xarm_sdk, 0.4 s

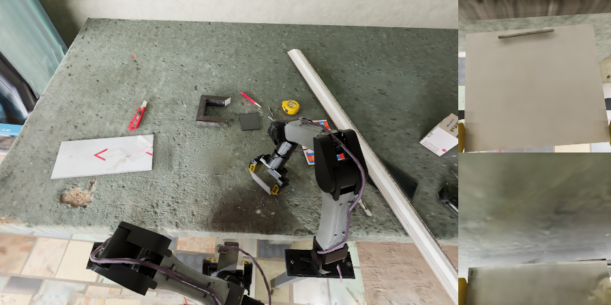R 261 -140 31, -41 38 -83, -73 -69 5, 90. L -9 -22 10, 61 -7 -79, -6 -100 5, 90. Camera -125 -12 835, 53 0 -84, 3 -100 2
right.set_servo_cartesian([261.2, -139.9, 31.1, 176.7, 33.6, -48.4])
right.set_gripper_position(812)
left.set_servo_cartesian([-9.4, -22.3, 9.7, 176.6, -37.7, -1.3])
left.set_gripper_position(813)

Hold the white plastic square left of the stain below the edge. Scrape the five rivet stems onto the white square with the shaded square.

right.set_servo_cartesian([260.7, -139.9, 30.9, 176.9, 34.0, -48.4])
right.set_gripper_position(679)
left.set_servo_cartesian([-3.6, -16.1, -0.2, 180.5, -38.9, -3.8])
left.set_gripper_position(680)
